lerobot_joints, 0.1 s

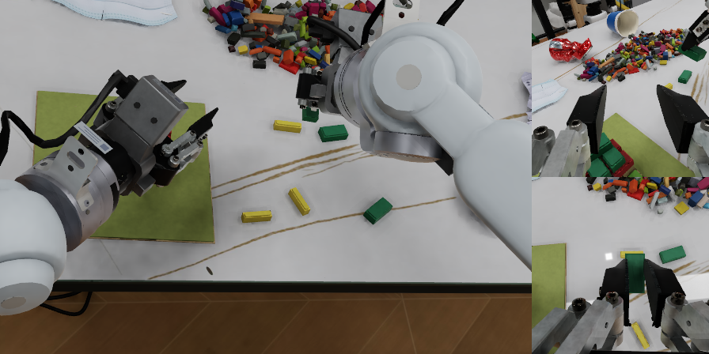R joints 36 23 -63 100 136 -38 55, 619 -352 103, 60 -5 -80, -15 -99 -5, 15. L joints -24 -74 72 -97 -81 3 -37, 600 -217 119, 71 -67 -22, -70 -70 -15, 44. Camera -15 -13 854, 55 -28 -78, -16 -96 23
{"right_j1.pos": 35.8, "right_j2.pos": 23.4, "right_j3.pos": -62.8, "right_j4.pos": 99.5, "right_j5.pos": 135.6, "right_j6.pos": -37.6, "right_j7.pos": 55.3, "right_grip.pos": 15, "left_j1.pos": -23.6, "left_j2.pos": -73.5, "left_j3.pos": 71.5, "left_j4.pos": -96.5, "left_j5.pos": -81.3, "left_j6.pos": 3.3, "left_j7.pos": -36.7, "left_grip.pos": 44}

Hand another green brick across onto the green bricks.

{"right_j1.pos": 42.3, "right_j2.pos": 21.5, "right_j3.pos": -69.3, "right_j4.pos": 101.6, "right_j5.pos": 125.4, "right_j6.pos": -41.6, "right_j7.pos": 39.3, "right_grip.pos": 0, "left_j1.pos": -24.5, "left_j2.pos": -71.6, "left_j3.pos": 71.6, "left_j4.pos": -90.4, "left_j5.pos": -73.0, "left_j6.pos": 0.7, "left_j7.pos": -17.2, "left_grip.pos": 46}
